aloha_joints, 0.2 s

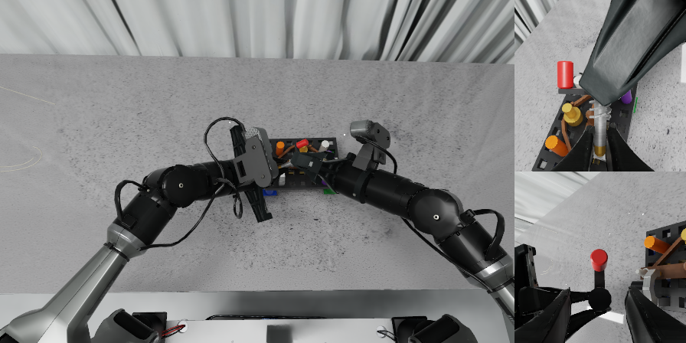R joints 26 73 -61 49 30 2, 299 -33 199, 54 70 -47, 15 -63 -77, 38. L joints -31 80 -66 -49 40 74, 296 10 175, 38 -78 -50, -92 -32 -21, 8. Camera 61 52 740, 37 0 -93, 2 -100 0
[-0.533, 1.397, -1.147, -0.850, 0.693, 1.287, 0.08, 0.451, 1.278, -1.056, 0.858, 0.528, 0.033, 0.38]

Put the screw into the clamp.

[-0.533, 1.397, -1.147, -0.850, 0.693, 1.287, 0.00, 0.457, 1.298, -1.058, 0.878, 0.514, 0.021, 0.37]
